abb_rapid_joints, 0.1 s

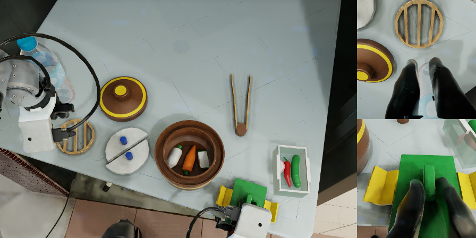R joints 32 -14 17 -45 16 35 -31, 221 -154 32, 86 -18 -49, -20 -98 1, 10. L joints -90 51 -98 60 37 -75 -27, 343 237 113, 15 3 -99, -22 97 0, 11. Camera 88 -32 681, 43 5 -90, 11 -99 0
T_ROB_R: MoveAbsJ [31.8,-14.3,17.1,-44.7,15.7,35.4,-30.6], vmax, fine, tool0;
T_ROB_R: g_MoveTo 9.9;
T_ROB_L: MoveAbsJ [-89.8,50.8,-98.2,59.6,36.8,-74.8,-27.1], vmax, fine, tool0;
T_ROB_L: g_MoveTo 10.8;

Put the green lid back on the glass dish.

T_ROB_R: MoveAbsJ [45.5,-26.4,12.3,-59.2,23.9,32.4,-31.3], vmax, fine, tool0;
T_ROB_R: g_MoveTo 0.0;
T_ROB_L: g_MoveTo 10.0;
